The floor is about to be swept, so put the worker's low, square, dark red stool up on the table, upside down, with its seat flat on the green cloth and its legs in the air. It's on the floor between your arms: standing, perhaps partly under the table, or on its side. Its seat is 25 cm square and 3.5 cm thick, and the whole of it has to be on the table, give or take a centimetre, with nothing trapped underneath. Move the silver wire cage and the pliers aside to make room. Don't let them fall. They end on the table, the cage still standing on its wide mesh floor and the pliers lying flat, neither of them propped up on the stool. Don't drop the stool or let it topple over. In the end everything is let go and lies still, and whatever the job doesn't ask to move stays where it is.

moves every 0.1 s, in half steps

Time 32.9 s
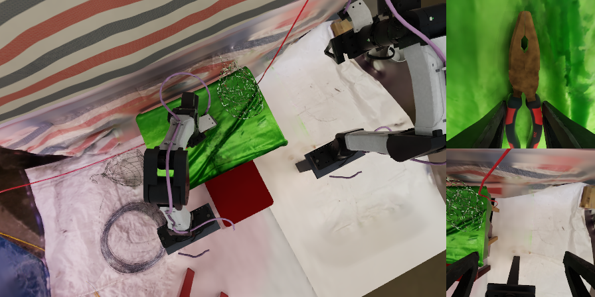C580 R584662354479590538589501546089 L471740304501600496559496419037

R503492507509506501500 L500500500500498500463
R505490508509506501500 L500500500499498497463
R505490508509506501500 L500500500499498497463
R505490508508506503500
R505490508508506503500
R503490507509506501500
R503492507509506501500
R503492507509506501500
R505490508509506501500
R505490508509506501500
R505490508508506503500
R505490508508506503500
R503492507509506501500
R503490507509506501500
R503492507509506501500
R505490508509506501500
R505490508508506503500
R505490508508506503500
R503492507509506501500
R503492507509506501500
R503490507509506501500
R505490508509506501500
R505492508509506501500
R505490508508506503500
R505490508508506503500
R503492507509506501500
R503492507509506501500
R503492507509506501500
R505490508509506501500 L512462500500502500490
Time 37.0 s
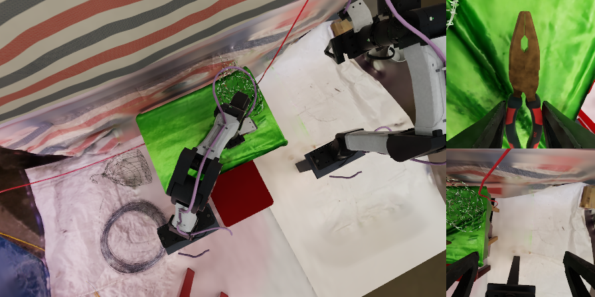C580 R584662354479590538589501546089 L508733299504599489546489412037

R506492506509506501500 L561470515511504512490
R505490508508506503500 L566470518512502510490
R505490508508506503500 L566472518512502510490
R503490507509506501500 L560474517512500510490
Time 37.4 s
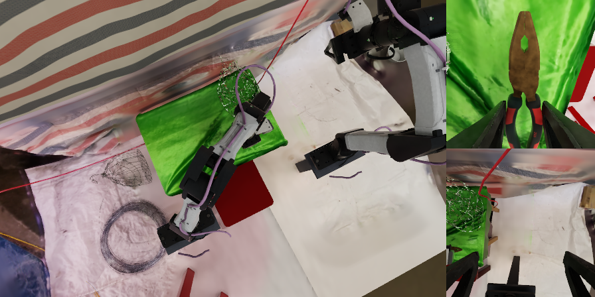C580 R584662354479590538589501546089 L522732300504599490544489411037

R503490507509506501500 L555484514514500509490
R503490507509506501500 L547492511514500509490
R505490508509506501500 L539498513514500509490
R505490508509506501500 L534498517515500507490
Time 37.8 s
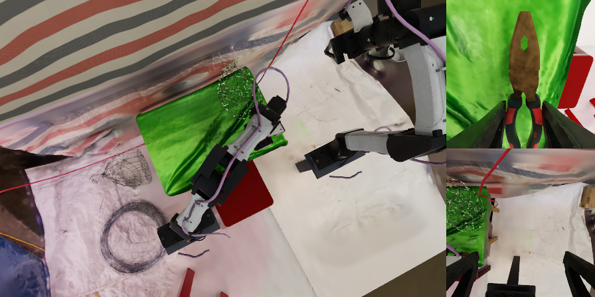C580 R584662354479590538589502546089 L531735298503599489544489411037

R505490508508506503500 L519488522517500506490
R505490508508506503500 L506488525517500506490
R503490507509506501500 L500490531518500505490
R503492507509506501500 L499490532518500505490
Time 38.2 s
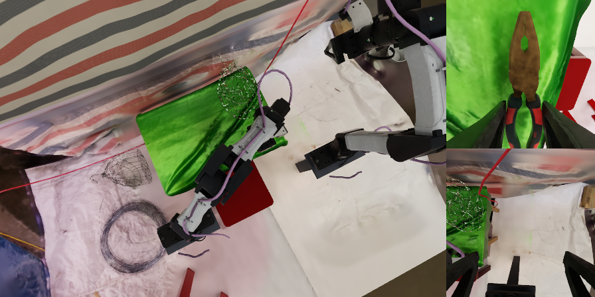C580 R584662354479590538589502546089 L533736297502599488545488411037

R503492507509506501500 L497494531518502505490
R505490508509506501500 L495496530518502505490
R505490508509506501500 L495498527518504505490
R505490508508506503500 L493502526517502506490
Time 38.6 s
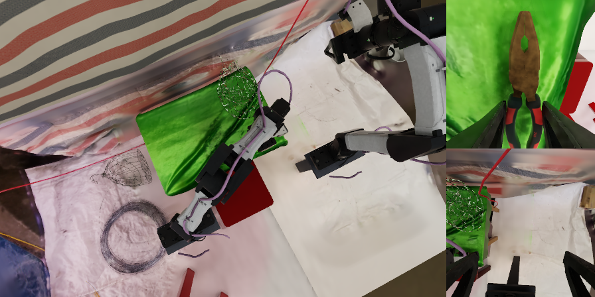C580 R584662354479590538589502546089 L534738298503599490545489411037

R505490508509506501500 L491506522515502507490
R503490507509506501500 L491506522515504507490
R503490507509506501500 L489500521515504507490
R505490508509506501500 L491492522515504507490
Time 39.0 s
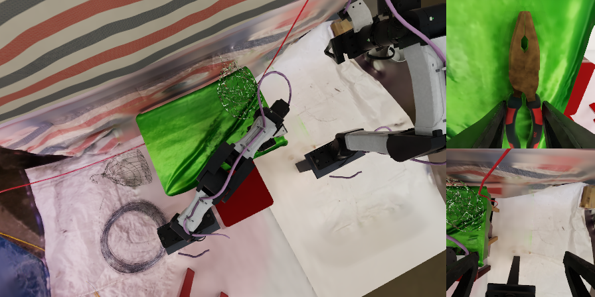C580 R584662354479590538589502546089 L534740298503599489545489411037

R505492508509506501500 L491492522515504507490
R505490508509506501500 L491492522515504507490
R505490508508506503500 L491492522515504507490
R505490508508506503500 L491492522515504507490
R503490507509506501500 L491490522515504507490
R503492507509504501500 L491492522515504507490
R503490507509506501500 L492492521515502507490
R505492508509506501500 L492492521515502507490
R505492508509506501500 L492492521515502507490
R505492508509506501500 L492492521515502507490
R503490507509506501500 L492492521513504506490
R503490507509506501500 L492492521513504506490
R505490508509506501500 L492492521513502506490
R505490508508506503500 L492492521514502504490
R505490508508506503500 L492492521514502504490
R503492507509506501500 L492492521513502506490
R503490507509504501500 L490492520513502506490
R503492507509506501500 L490492520513502506490
R505490508509506501500 L490492520513502506490
R505490508509506501500 L490492520513502506490
R505492508509506501500 L490492520513502506490
R505490508509506501500 L490492520513502506490
R503490507509506501500 L490492520513502506490
R503490507509506501500 L490492520513502506533
R503492507509506501500 L491492518513502506533
R505490508508506503500 L493492515510502504529
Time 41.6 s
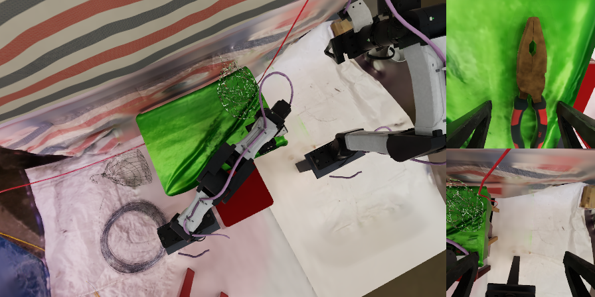C580 R584662354479590538589501546089 L534740300500600495544495411069

R505490508508506503500 L496492507
R505490508509506501500 L496492500
R503490507509504501500 L498492496
R503492507509504501500 L498492496
R503492507509506501500 L498492496
R503492507509506501500 L499492494
R505490508509506501500 L499492494
R505490508509506501500 L498492496
R505492508509506501500 L498492496
R503492507509506501500 L498492496
R505490508508506503500 L498492496
R505490508508506503500 L498492496
R505490508509506501500 L498492496
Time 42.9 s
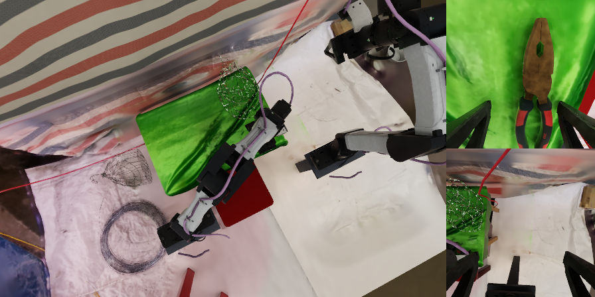C580 R584662354479590538589501546089 L533740301500600496544497410070

R503490507509504501500 L498492496
R503492507509504501500 L498492496
R503492507509506501500 L499494497
R503490507509506501500 L499496497
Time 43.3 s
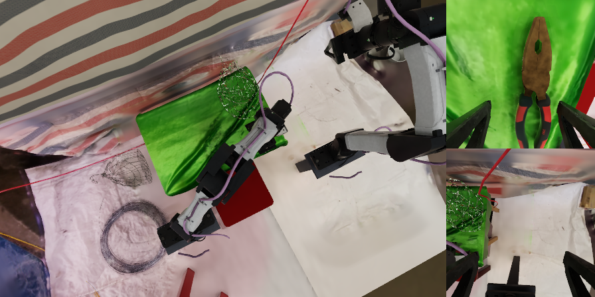C580 R584662354479590538589501546089 L533739300500600496544497410070

R503490507509506501500
R505490508509506501500
R505492508509506501500
R505492508508506503500
R505490508508506503500
R505490508509506501500
R503492507509504501500
R503490507509504501500
R503490507509506501500
R503492507509504501500
R503492507509506501500
R505490508509506501500
R489504495506498494500 L500470500
R476516485502490489500 L500440500
R464528475501484484500 L501412503
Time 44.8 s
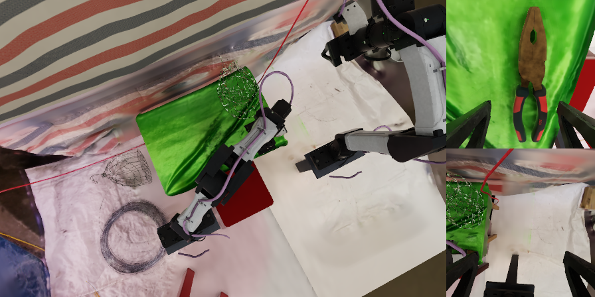C580 R581663352480591536586499550089 L532735299498600495544496410070

R477520481501490487500 L506424509
R480524480501490487500 L500422507502498497500
R479528477501490484500 L489424502500494500500
R470538472498484480500 L486418503500492500500
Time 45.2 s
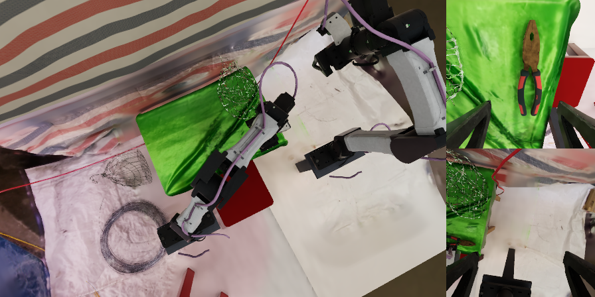C580 R575668348483594530580495560089 L532724300500600496545496411070

R465542469498482477500 L468416510504482498500
R468546468497482475500 L449422513505472496500
R474546474496486476500 L446440511504468498500
R473554471495486473500 L438452508504462498500
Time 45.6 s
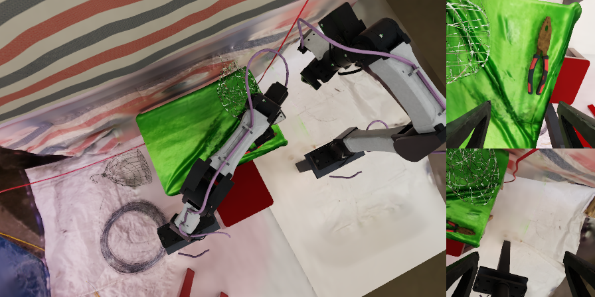C580 R568675342490596525569489572089 L525711303503600500555498416070

R473556468495484471500 L434464503502460497500
R478548472496486476500 L443476500501466498500
R478550472497486475500 L440470505505464496500
R476554466498484473500 L440468505506460494500
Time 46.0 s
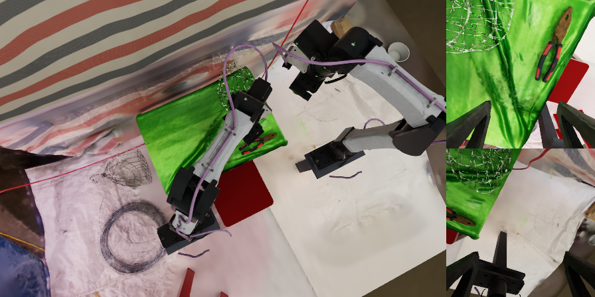C580 R562682336499598520557484581089 L514705303505600502569498427070

R479546470501486477500 L451476502505466496500
R479550466500484474500 L446472506508464495500
R479550466503482473500 L443470504508462495500
R482544469503484476500 L451478502507466497500
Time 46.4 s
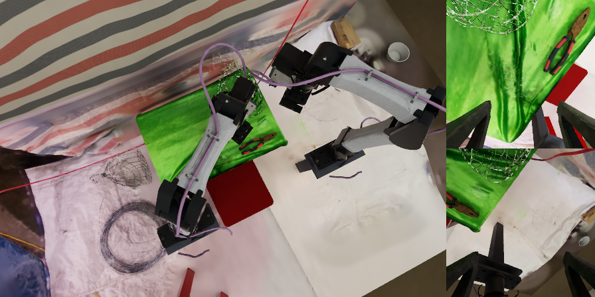C580 R556690329509598517542481589089 L505700303506600506581498441070

R482550465503482476500 L444470502508464495500
R480550464506482475500 L441468500509462496500
R483542468507484478500 L449476498507466497500
R481546462505482477500 L443470497509464496500
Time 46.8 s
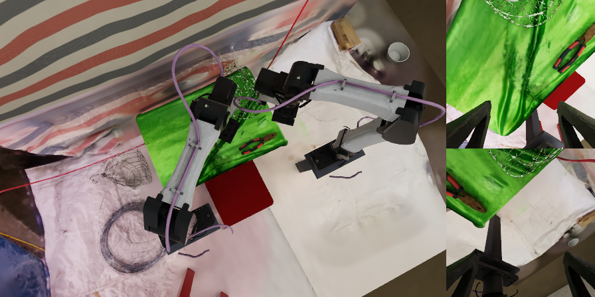C580 R551697321518597518527478594089 L495694302508599512590498456070

R484548462508480477500 L438468496509462496500
R489542465508482479500 L447474497508466498500
R489546458509478478500 L442468499509464496500
R487546456509476478500 L439468495511464498500
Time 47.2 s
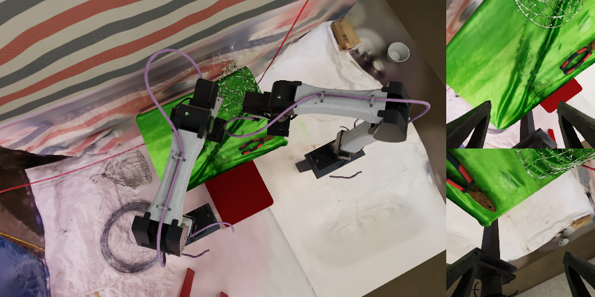C580 R547704314525595521511476596089 L486689301508598517596497472070

R489540462510480480500 L447476495508468498500
R490544456508478479500 L440470493511464498500
R491542454510476480500 L440468493511464498500
R495538459511478483500 L445474494508466498500
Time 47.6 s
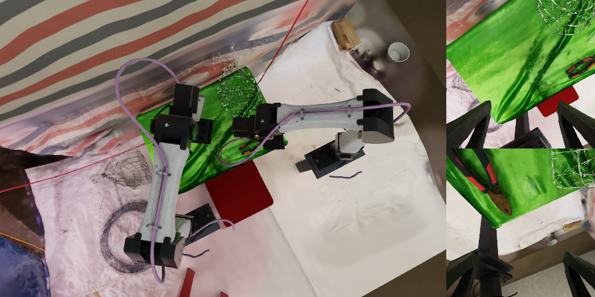C580 R543710304531592526494475597089 L476683298507597524599496488070

R495540452511474483500 L443470492510466499500
R495540452511474483500 L443470490510464499500
R497536456510476485500 L446474492510468499500
R496538450510474485500 L444472491512466500500
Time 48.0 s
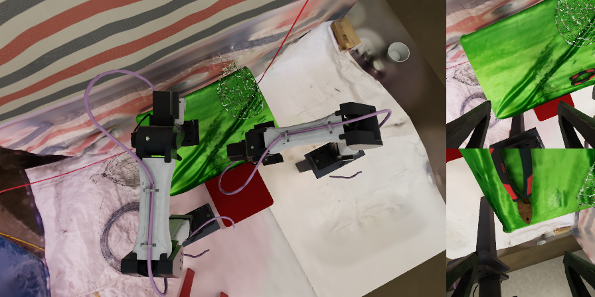C580 R541717295534588532476475594089 L467677295504595531600494505070

R493536448510472488500 L444474488513464499500
R492532450509472489500 L447478490510466499500
R490534444508470491500 L447476490510466499500
R490534444508470491500 L446476492510466499500
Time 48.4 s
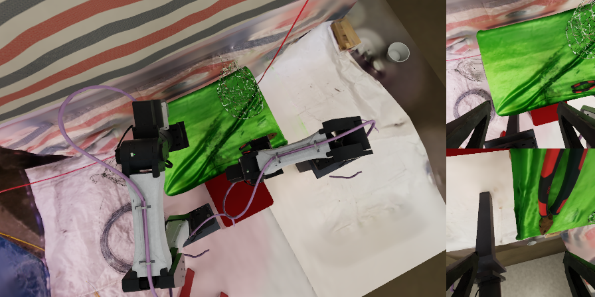C580 R540723284534586539460476588089 L459673292500593536598492521070

R494532446508472491500 L448476493512466500500
R496534443506468490500 L446470492514466500500
R500536441506468490500 L447468490514466500500
R500534443504468490500 L449470491514466500500
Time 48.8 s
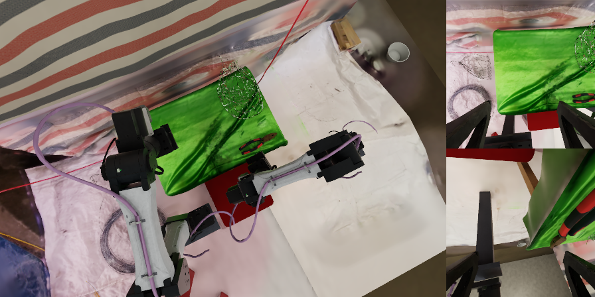C580 R539730273531584545445477580089 L451669288495591541592489536070

R505536439505466489500 L449470491514466500500
R508538439505466489500 L448466493516466501500
R508538439505468489500 L448464493516466501500
R514542438503466488500 L448460493516466501500
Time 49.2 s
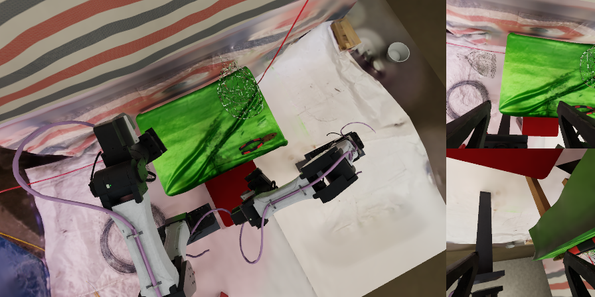C580 R539736261526582550430480569089 L444666284488589544585486551070

R516542437503466488500 L446456492519466500500
R519540441503468488500 L449456491518468502500
R522544438503468488500 L465466499515478502500
R526546441503466488500 L482476510511488502500
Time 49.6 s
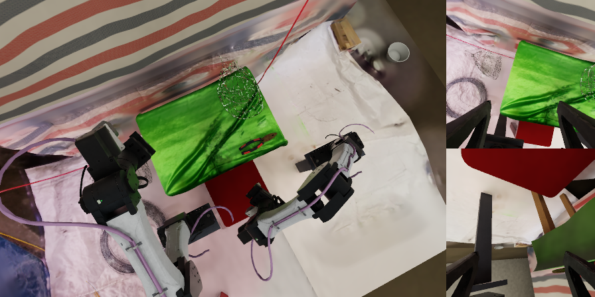C580 R541743250520582554418484555089 L438662280482587547577483562070

R525544445503468488500 L489484517508494503500
R530548445503466488500 L488486519506496502500
R530550445503466488500 L488486519508496503500
R529548450505468489500 L488486519508496503500
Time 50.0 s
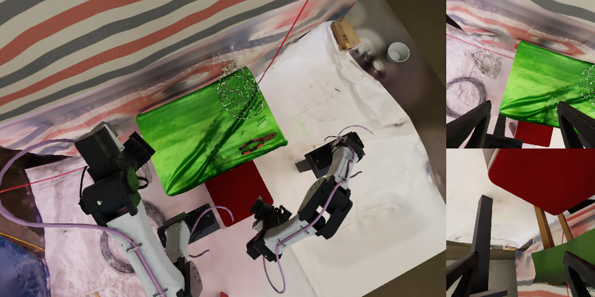C580 R545751239514581557409488540089 L438662280482587547576482562070

R533552452506466487500 L488486519508496503500
R535556456506464487500 L490486520508496503500
R534552462507466488500 L488486519508496503500
R534558465509464486500 L488486519508496503500
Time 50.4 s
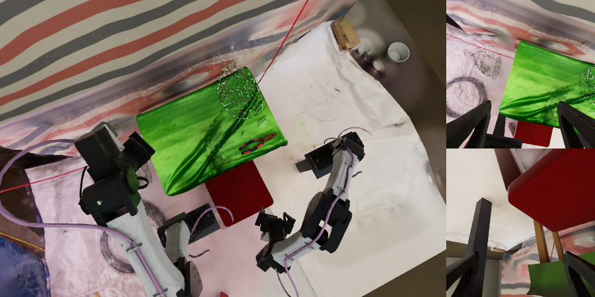C580 R549761230507580559403492523089 L438662280482587547576482562070

R532562468510462488500 L490486520507498504500
R527556477509466489500 L490486520507498504500
R528560485514464490500 L488486519507498504500
R525564487515460491500 L488486519507496504500
